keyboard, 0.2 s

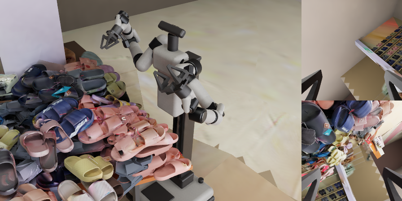R -250 815 1706, -57 60 -56, 40 -39 -83, 89. L 45 645 1144, -69 -71 14, -53 62 58, 89. Base. Camera 1382, 0 56 83, 100 0 0

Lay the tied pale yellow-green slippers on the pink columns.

L> a32 f12 s39 i13 e6 j3
